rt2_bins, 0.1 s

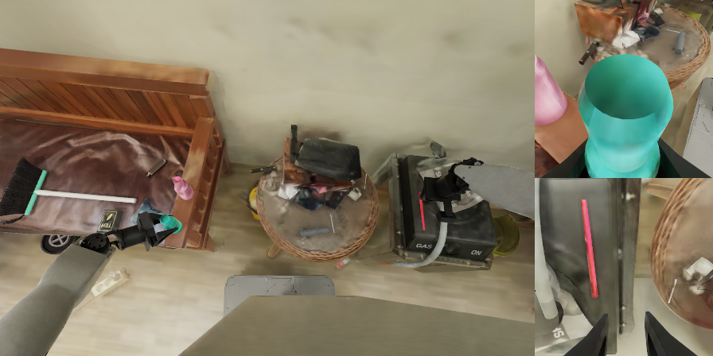R 427 -481 261, 1 -1 -100, 12 99 -1, 29. L 332 365 268, 41 -77 -49, -88 -47 0, 43. Base. Head 0 68. Camera 159 60 1115, 37 0 -93, 0 -100 0

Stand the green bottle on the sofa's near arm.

0 126 128 128 128 130 128 170 128 128 126 128 128 128 171 128 128 128 128 128
